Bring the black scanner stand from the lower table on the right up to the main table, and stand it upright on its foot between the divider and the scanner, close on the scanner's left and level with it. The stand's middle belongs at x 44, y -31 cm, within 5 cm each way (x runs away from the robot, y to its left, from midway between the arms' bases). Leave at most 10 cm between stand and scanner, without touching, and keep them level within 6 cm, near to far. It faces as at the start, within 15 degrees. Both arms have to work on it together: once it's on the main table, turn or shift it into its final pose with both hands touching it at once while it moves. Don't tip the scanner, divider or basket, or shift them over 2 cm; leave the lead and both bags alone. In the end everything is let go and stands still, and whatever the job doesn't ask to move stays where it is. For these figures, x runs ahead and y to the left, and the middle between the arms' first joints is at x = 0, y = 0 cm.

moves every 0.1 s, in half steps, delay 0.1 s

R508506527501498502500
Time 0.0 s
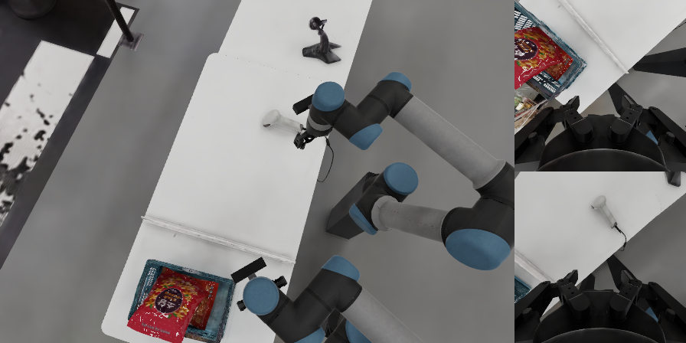C573 R547782362501600500587499550085 L505781245503600500587498549085

R517512551503494503500
R531524597505488509500
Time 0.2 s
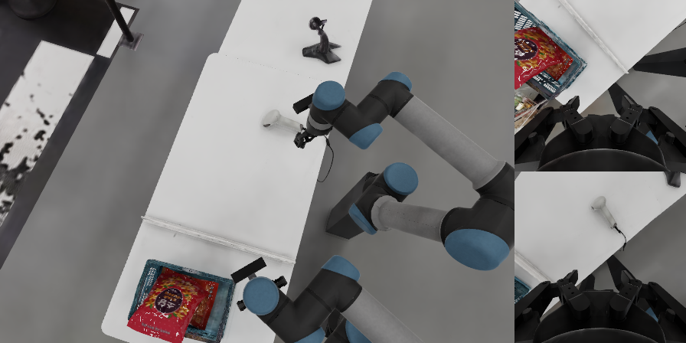C573 R548782366500600500586500551085 L505781245503600500587498549085

R541530621508484512500
R548536644509478516500
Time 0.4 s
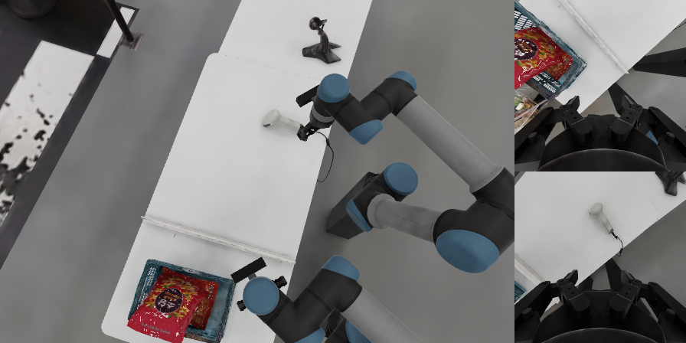C573 R551785376496600502583502555085 L505781245503600500587498549085

R547538642509476516500
R548540644510472518500
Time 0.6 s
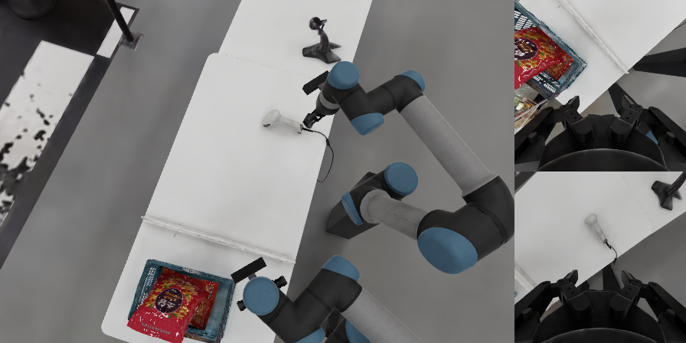C573 R555787389490599505579504562085 L505781245503600500587498549085

R547540642510472520500
R545540643513470521500
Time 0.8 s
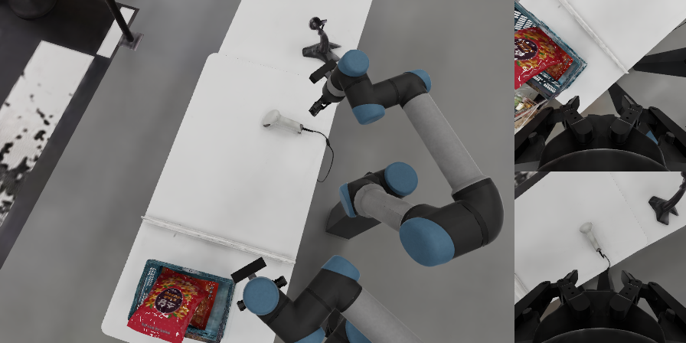C573 R559791402484598508573506569085 L505781245503600500587498549085

R545542643513468521500
R543542644513466523500
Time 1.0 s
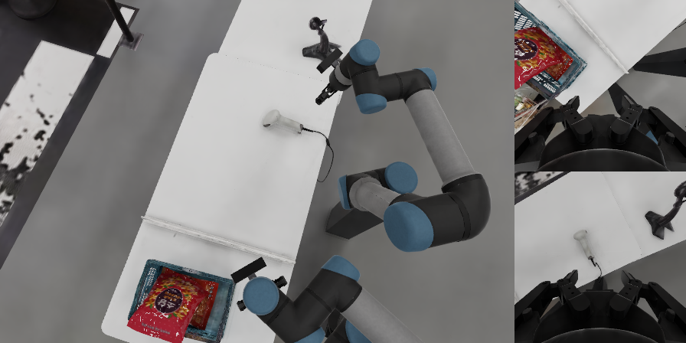C573 R563794416476597510565508576085 L505781245503600500587498549085

R545542643511466524500
R543542642511468524500
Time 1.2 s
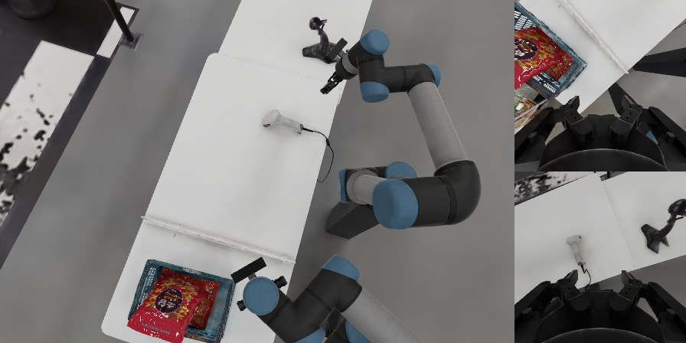C573 R567797429468594511556509583085 L505781245503600500587498549085

R543542642513468523500
R541542642513468523500
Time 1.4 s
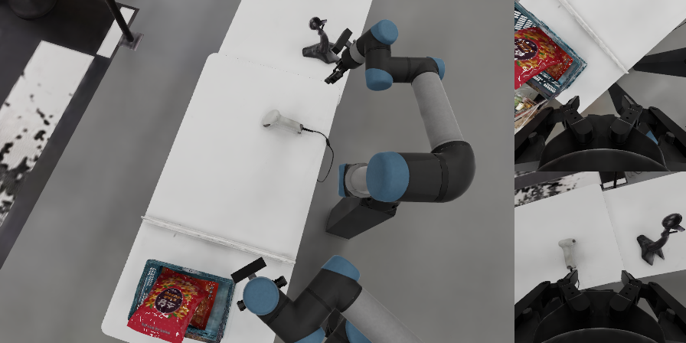C573 R570801441460591511546509588085 L505781245503600500587498549085

R539542645513468523500
R539544645513470521500
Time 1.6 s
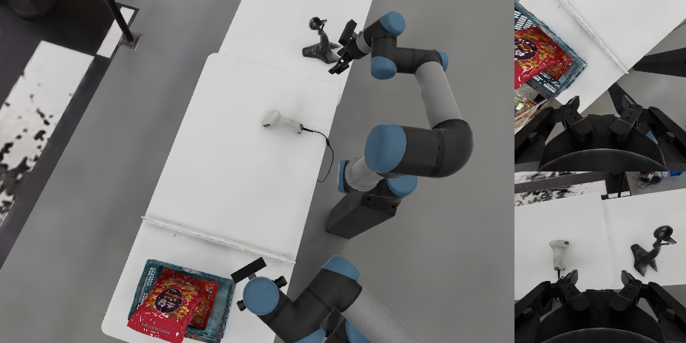C573 R573803451455588511539509592085 L505781245503600500587498549085

R537546645512470519500
R537546643510474518500
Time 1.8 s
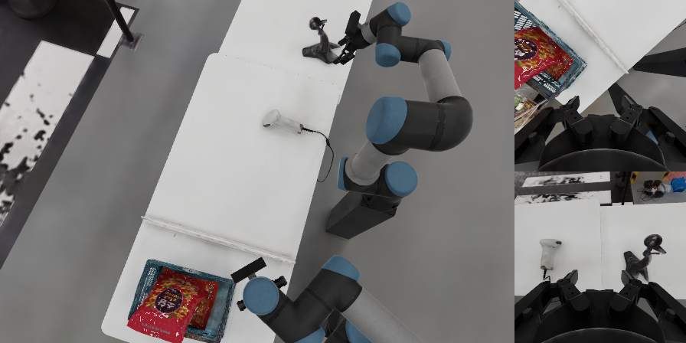C573 R577808467446584510527506596085 L505781245503600500587498549085

R535548644510474518500
R532552641507480517500
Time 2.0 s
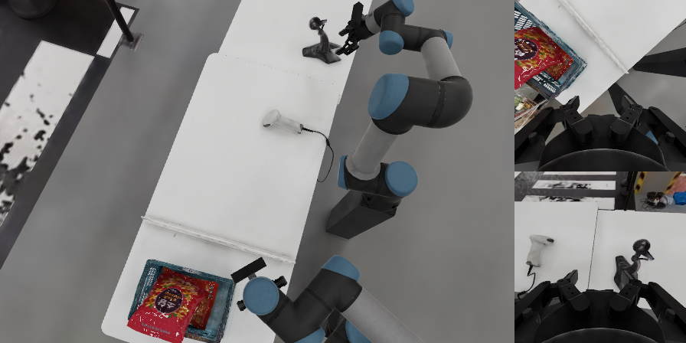C573 R580812481441581508519505598085 L505781245503600500587498549085

R528556642507480515500
R520558630502490508500
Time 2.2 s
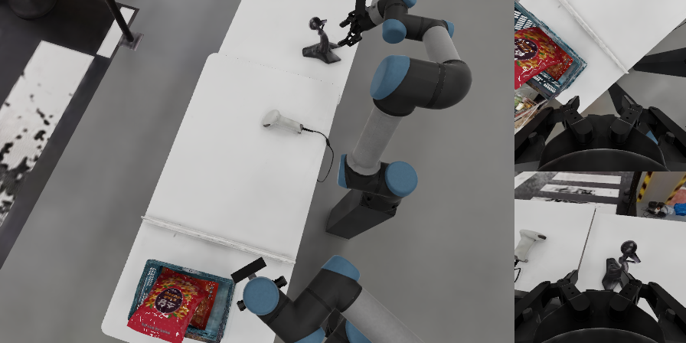C573 R582815490438578506514503599085 L505781245503600500587498549085

R513560621501494504500
R501552587
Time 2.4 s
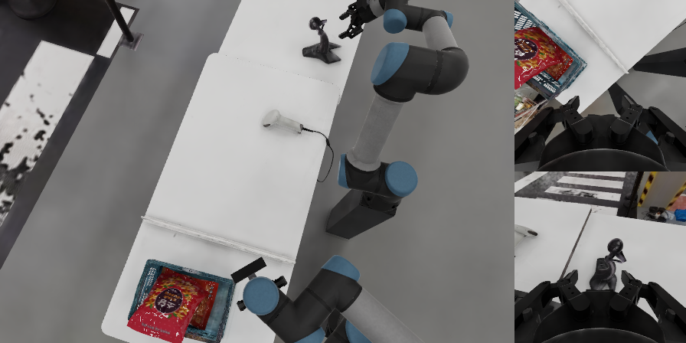C573 R584821505436577505511502599085 L505781245503600500587498549085

R494544562
R491526526
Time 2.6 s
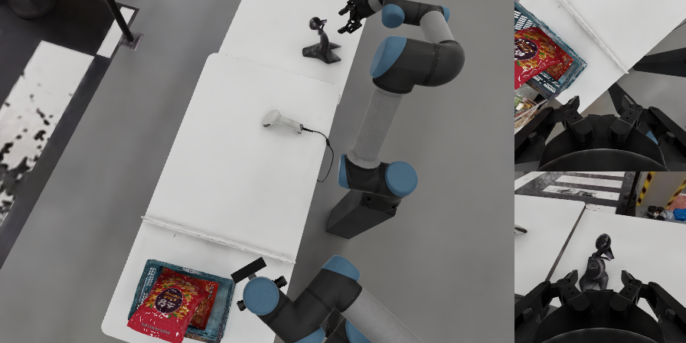C573 R584825512436577505510502599085 L505781245503600500587498549085

R495514510
R497504497
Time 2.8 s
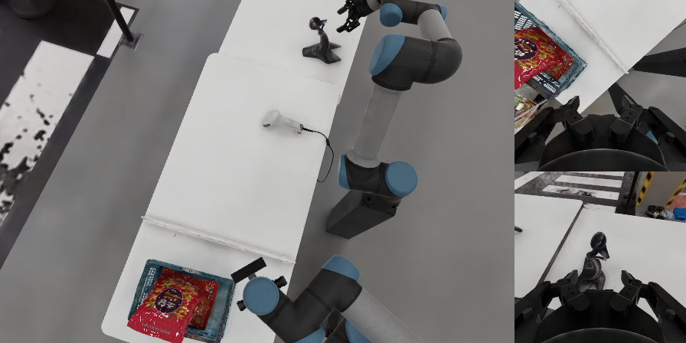C573 R584826513436577505510502599085 L505781245503600500587498549085

R497504497
R497504497
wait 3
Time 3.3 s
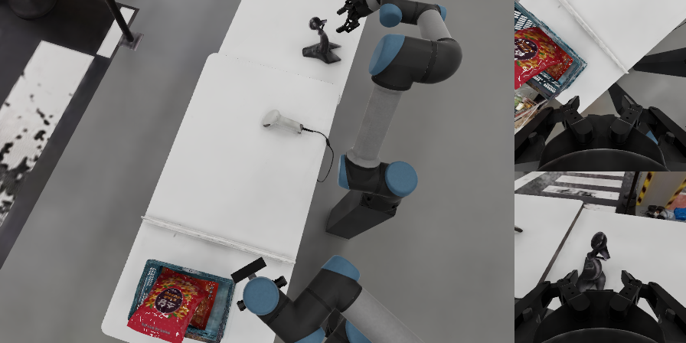C573 R584827513436577505510502599085 L505781245503600500587498549085

hold
R495522491
R488544483
R471564486
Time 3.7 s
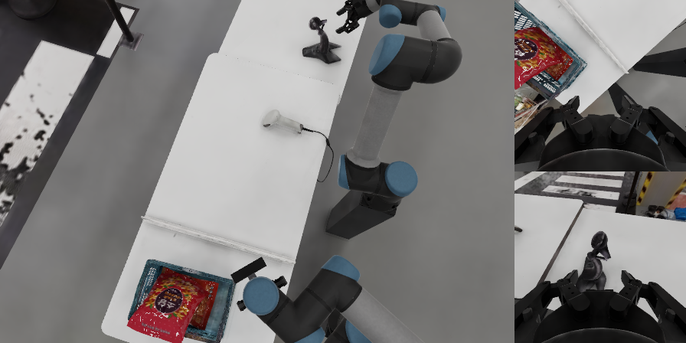C573 R583830511436577505510502599085 L505781245503600500587498549085

R455568495
R447564503500498500477
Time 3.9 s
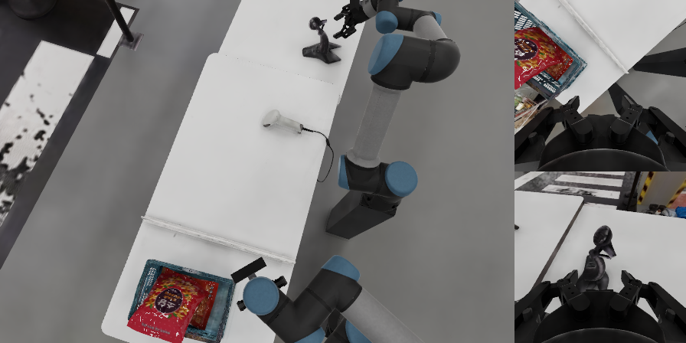C573 R579836511436577505510502599085 L505781245503600500587498549085

R451558502500498500477
R467540502500498500477
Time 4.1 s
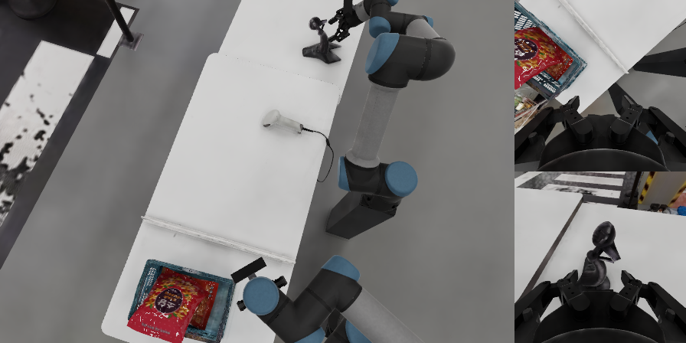C573 R575841511436577504509502600070 L505781245503600500587498549085

R478526503500500500491
R492512500500500500460
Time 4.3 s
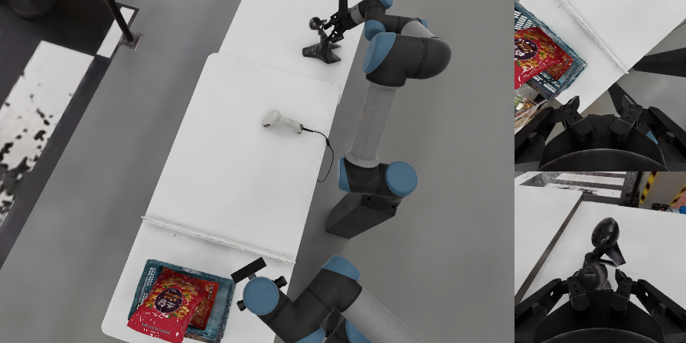C573 R573844511436577504509502600062 L505781245503600500587498549085

R496506501500500500460
R500500500500500500460
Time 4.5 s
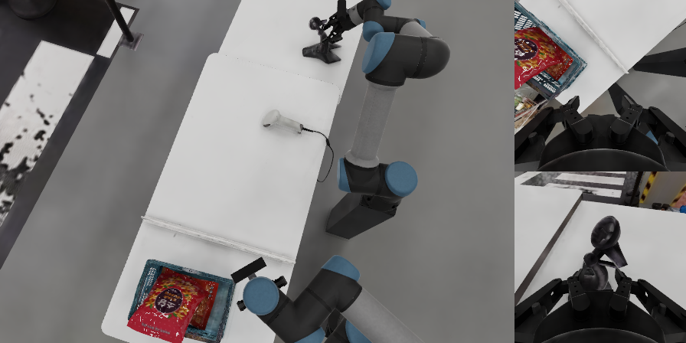C573 R572845511436577504509503600056 L505781245503600500587498549085

R501498502500500500460
R501498502500500500463
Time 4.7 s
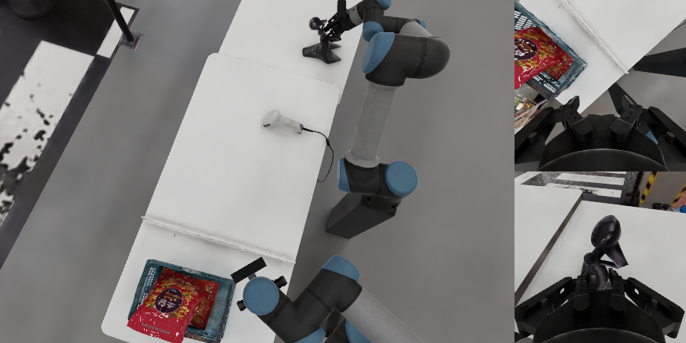C573 R572845511436577504509503600034 L505781245503600500587498549085

R501500502500500500469
R501500502500500500469
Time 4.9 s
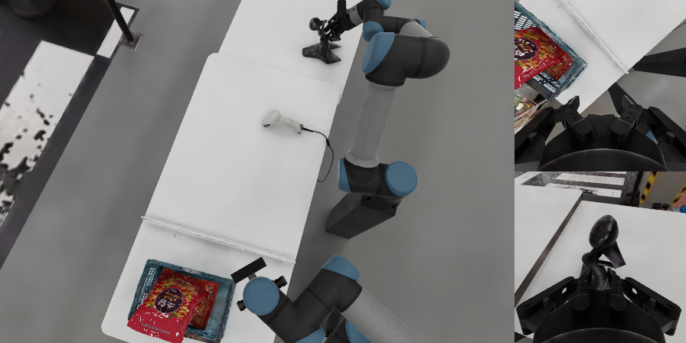C573 R572845511436577504509503600031 L505781245503600500587498549085

R500474500500500500469
R499448498
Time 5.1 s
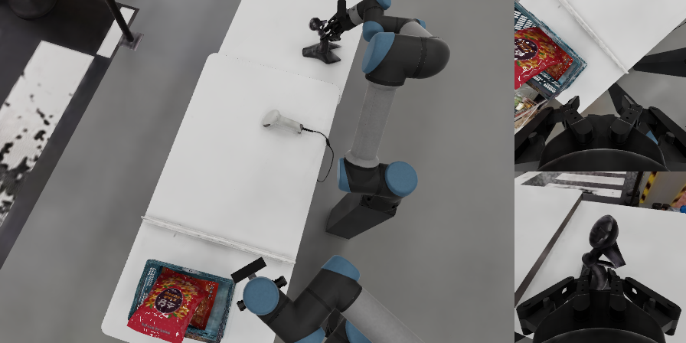C573 R572845511436576504509503600031 L505781245503600500587498549085

R493402483
R488374472
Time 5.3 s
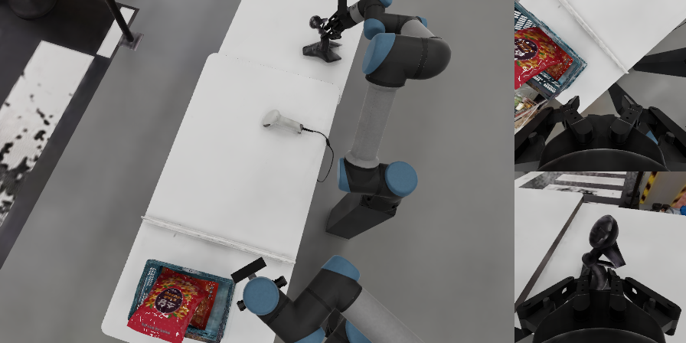C573 R572838510436576503509503600031 L505781245503600500587498549085

R474362443
R465372425
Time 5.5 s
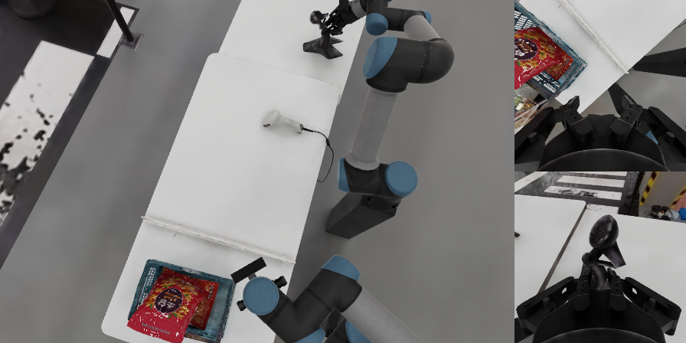C573 R570829508436576504509503600031 L505781245503600500587498549085

R452396395
R446414383
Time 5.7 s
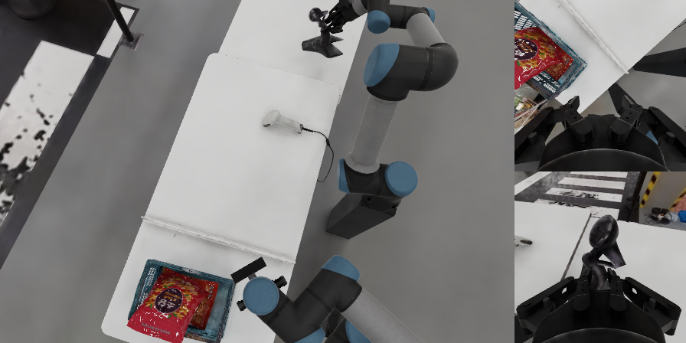C573 R566816498436577504509503600031 L505781245503600500587498549085

R441438367 L494500527504498499500
R441448365 L489500553505494496500
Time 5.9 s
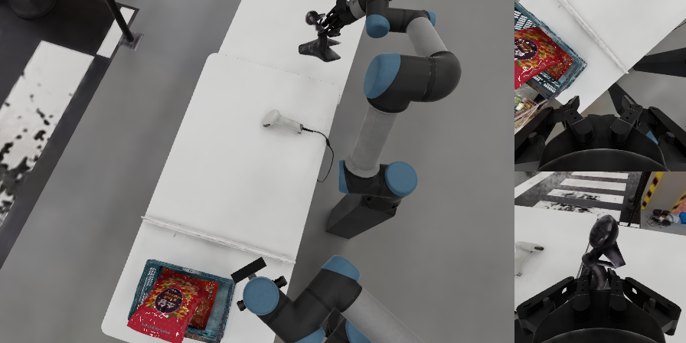C573 R562812489436577503509503600031 L505781245503600500587498549085

R438460362 L480500600512488492500
R438464362 L475500625516484489500
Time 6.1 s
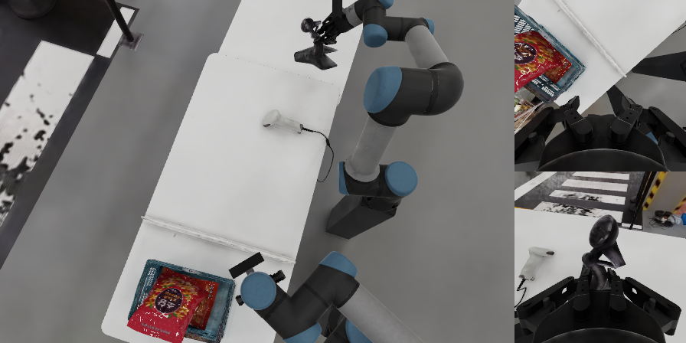C573 R556807474436577503509503600031 L503782252505600503585494552085

R437472360 L471500647523480487500
R440476362 L472502648525478484500
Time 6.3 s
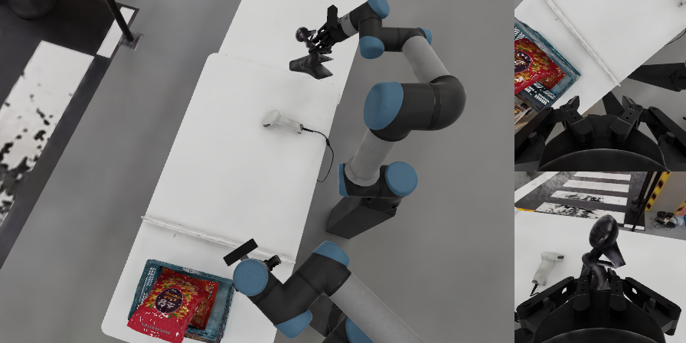C573 R551805465436577503509503600031 L501782262507599508583489555085

R437484360 L476506649528474483500
R437488360 L476508649528472481500
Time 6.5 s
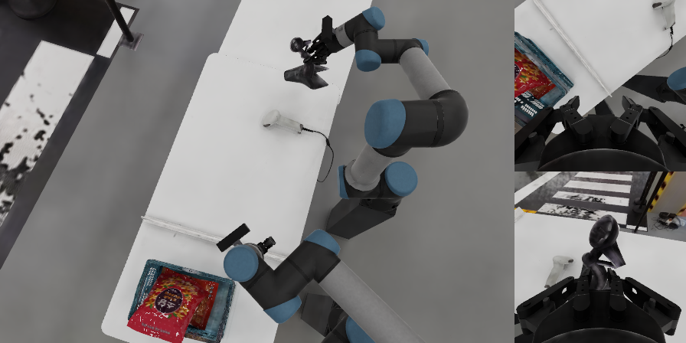C573 R546804452436577503509503600031 L499782275511598517578481560085

R437492358 L480510650530470481500
R438496358 L480512650530470481500
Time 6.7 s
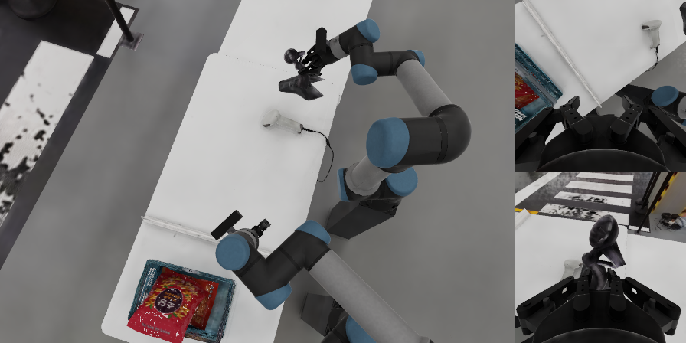C573 R539803437436577503509503600031 L496783292516594529569468565085

R438498358 L487516650530472481500
R439498360 L489518650530472481500
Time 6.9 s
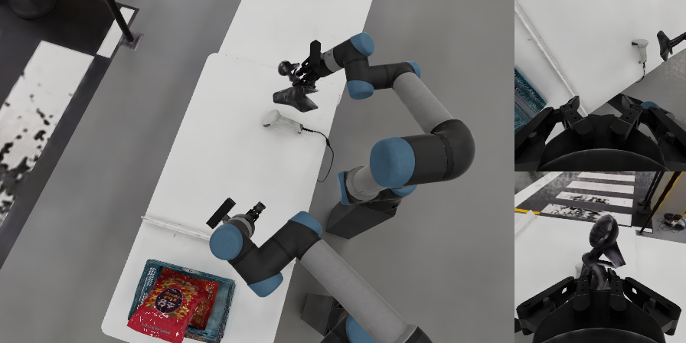C573 R533803424436577504509503600031 L495785305518590539560458568085

R439500360 L492524648530472481500
R439502360 L494528648528472481500
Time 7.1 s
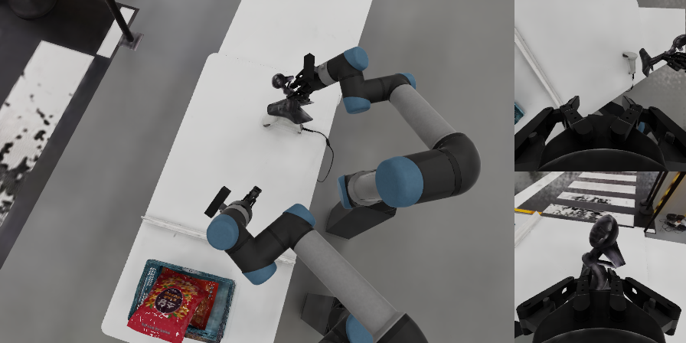C573 R528803412436577504509503600031 L494786318519585549552448568085

R439508360 L500536646524476482500
R439512360 L504540645523478485500
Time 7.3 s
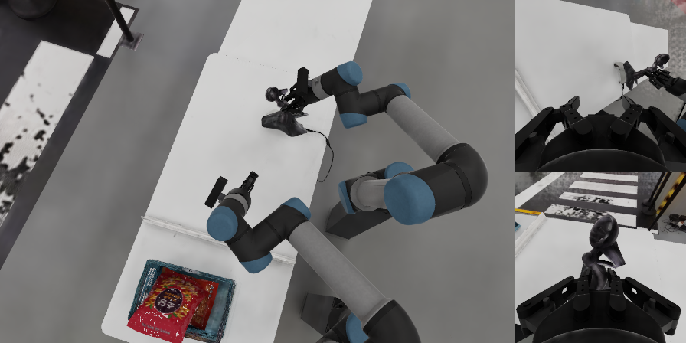C573 R523803402436577504509503600031 L494788328519581556545442568085

R446546374 L510546643517484488500
R453578391 L513550640514486492500
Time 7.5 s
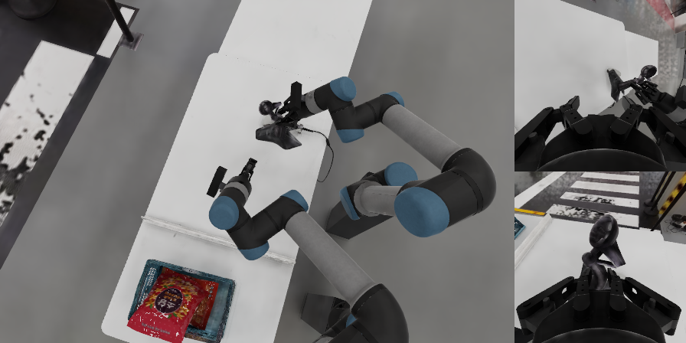C573 R517806387436577504509503600031 L494793344519574564536434566085

R470606430 L520554628507494494500
R482610455 L522554616
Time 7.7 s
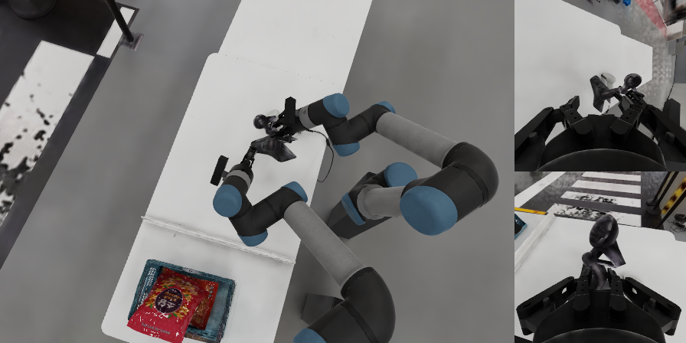C573 R513815379436576504509503600031 L496797356518572567533432565085

R495592483 L520544588
R497570490 L516534566
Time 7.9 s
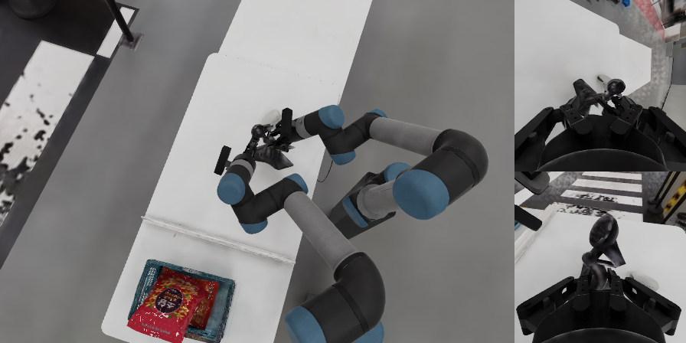C573 R512822377436576504509503600031 L497801363519572567533431565085

R499534498 L508518533
R502514499 L503508516
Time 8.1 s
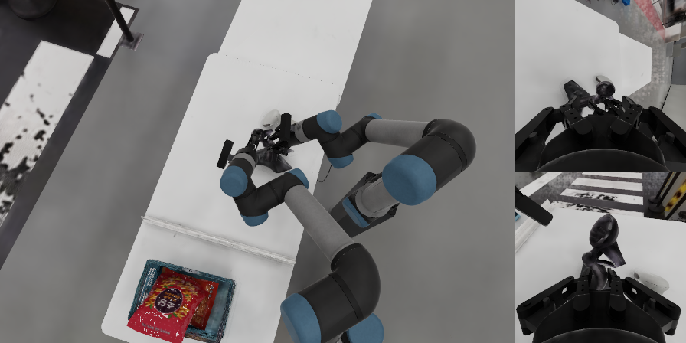C573 R512829377436577504509503600031 L499804369519572567533431565085

hold
hold
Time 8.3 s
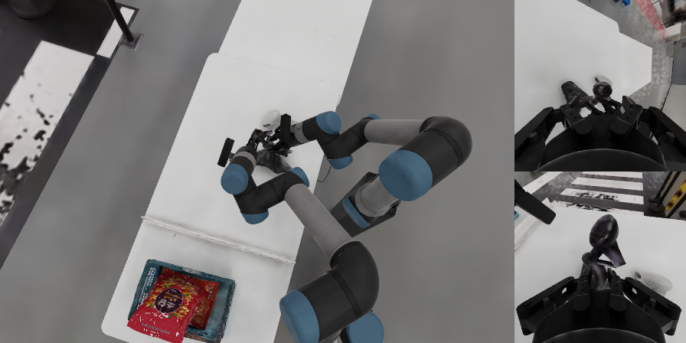C573 R512829377436577504509503600031 L499804369519572567533431565085

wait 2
R500510500 L502518512500500500494
R500522500 L504534522500500500494
R500528500 L505550532500500500494
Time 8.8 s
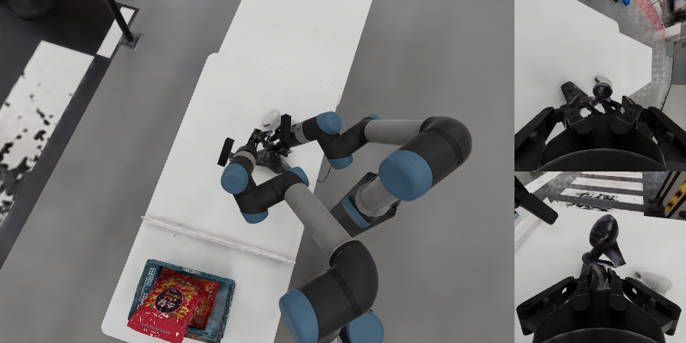C573 R512831377436576504509503600031 L499807371519572567533431565079

R500524500 L508550533
R500516500 L509550537
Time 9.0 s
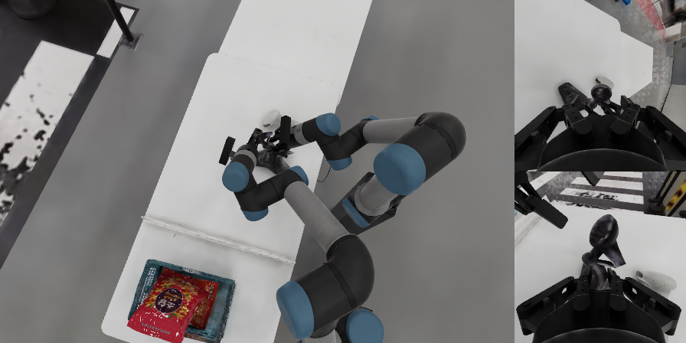C573 R512832377436576504509503600031 L499810373519572567533431565079

R500514500 L509546537
R500508500 L507534529
